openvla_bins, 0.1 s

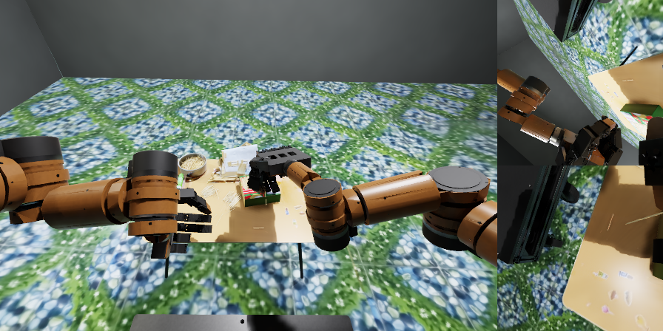R 48 80 778, -16 90 40, -38 32 -87, 7, tips -96 -83 139, -79 -89 137, -52 -101 133, -37 -90 43, -19 -109 34. L -119 151 704, 91 -7 40, -20 78 59, 25, tips -95 80 143, -86 102 144, -63 119 142, -37 90 42, -19 109 34. Base. Camera 679, 2 -76 -65

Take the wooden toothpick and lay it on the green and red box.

123 125 136 135 123 101 11 128 128 128 128 128 128 128 128 128 128 128 128 128 128 128 128 128 128 128 128 128 40 128 128 128 128 128 128 128 128 128 128 128 128 128 128 128 128 128 128
